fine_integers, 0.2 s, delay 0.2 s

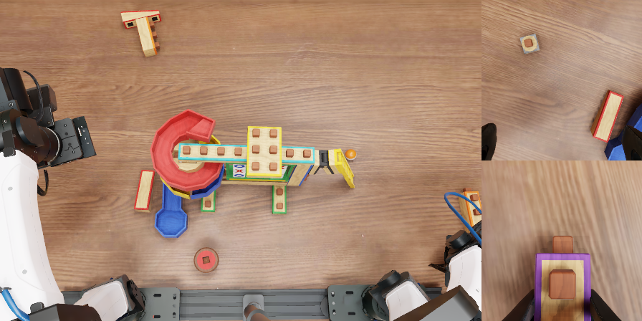R 63 -443 36, -12 -45 -89, -98 20 2, 31. L 273 345 221, 29 8 -95, 30 -95 1, 83. Camera 26 42 910, 31 -2 -95, -1 -100 2
6267,-44343,3627,17266,-21104,3961,3101,27348,34505,22090,-30347,-4680,-4765,8314

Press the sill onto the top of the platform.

12117,-45556,11123,19932,-18613,5599,0,27353,34501,22092,-30348,-4676,-4768,8340
